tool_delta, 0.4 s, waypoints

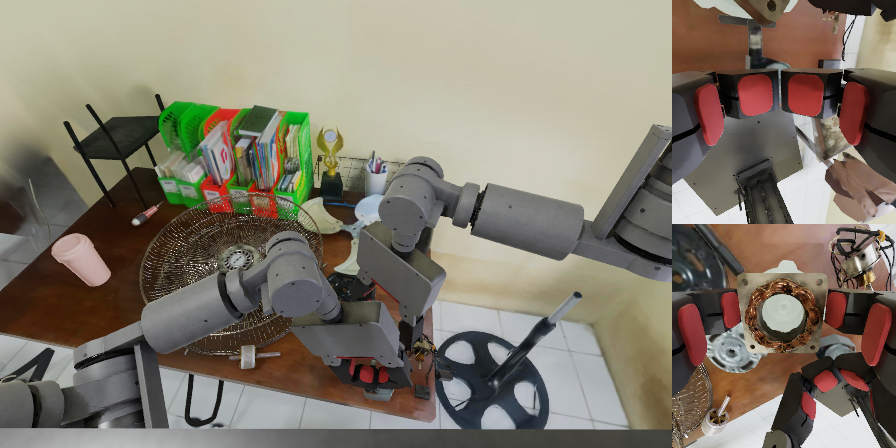R 108 730 396, -4 100 0, 65 3 -76, 84. L 104 762 268, 40 91 -9, 88 -41 -23, 0. Base. Camera 799, 0 70 72, 100 0 0

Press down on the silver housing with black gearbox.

R500500502500500500482 L500500500501499500500
